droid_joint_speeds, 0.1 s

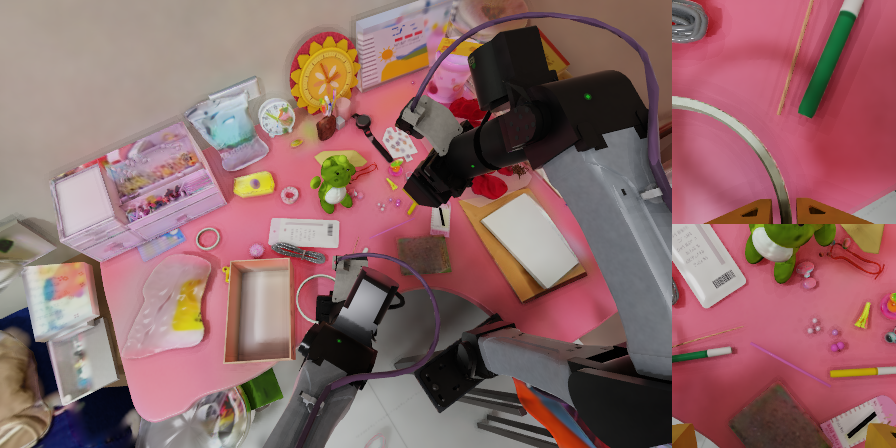R joints -16 77 86 -76 -17 -34, 285 -250 257, 44 18 -88, 38 -93 0, 56. L joints -60 92 52 -23 -15 -22, 217 -71 60, 44 -25 -86, -56 -83 -5, 4. Camera 115 10 702, 34 -21 -92, -52 -85 0

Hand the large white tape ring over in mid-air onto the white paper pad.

[-0.04, 0.16, -0.15, 0.09, -0.28, -0.67, 0.53, 0.21, 0.08, 0.11, -0.04, 0.49, 0.70, 1.00]
